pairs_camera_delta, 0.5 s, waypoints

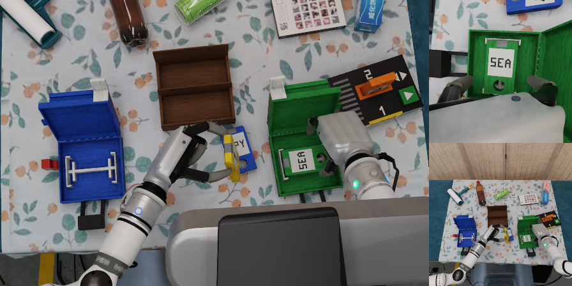R 203 16 1039, -29 38 88, -22 -92 33, 77, tips -8 57 129, -8 151 137, -14 92 79, -32 91 75, -51 96 71. L 20 18 920, 99 1 14, -3 -95 32, 54, tips -4 61 136, -3 135 144, 8 87 85, 26 89 81, 44 95 78. Camera 1102, 0 -19 -98

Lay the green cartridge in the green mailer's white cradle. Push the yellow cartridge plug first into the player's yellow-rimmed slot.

R: position x=-59 y=+9 z=-34 rotation rx=-6.9 ry=-28.7 rz=+14.7 grip=+8 | L: position x=+0 y=+0 z=+0 grip=-46 thumb thumb_x=+0 thumb_y=+0 thumb_z=+0 index index_x=+0 index_y=+0 index_z=+0 ring ring_x=+0 ring_y=+0 ring_z=+0
